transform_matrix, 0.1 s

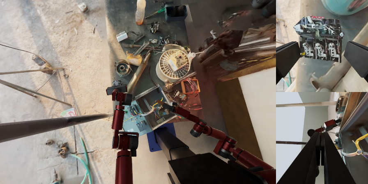R 441 86 222, 57 82 0, 0 0 -100, 1. L 662 401 61, 39 0 -92, 0 -100 0, 78. Camera 467 270 1009, 12 -2 -99, -18 -98 0
right matrix: 0.821 0.000 0.571 0.441 -0.571 -0.003 0.821 0.086 0.001 -1.000 -0.002 0.222; gripper: 0.001
left matrix: 0.920 -0.004 0.391 0.662 -0.005 -1.000 0.000 0.401 0.391 -0.002 -0.920 0.061; gripper: 0.078

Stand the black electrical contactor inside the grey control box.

right matrix: 0.821 0.000 0.571 0.441 -0.571 -0.003 0.821 0.086 0.002 -1.000 -0.002 0.222; gripper: 0.000
left matrix: 0.921 -0.005 0.390 0.663 -0.006 -1.000 0.001 0.402 0.390 -0.003 -0.921 0.058
